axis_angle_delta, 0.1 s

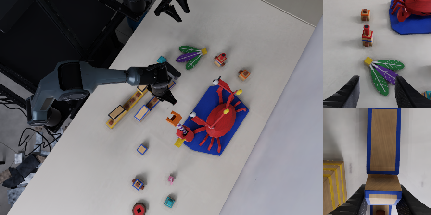R 306 12 54, -1 0 -100, 99 -15 -1, 31. L 232 279 204, 77 -7 -64, -11 -99 -1, 42. Camera 453 -195 964, -12 18 -98, 84 55 0

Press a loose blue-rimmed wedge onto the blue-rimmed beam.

right position: 0.2 0.2 -0.1; rotation: 0.69 -0.69 -0.22 0.7; gripper: 0.0
left position: 0.0 0.0 0.0; gripper: 4.4
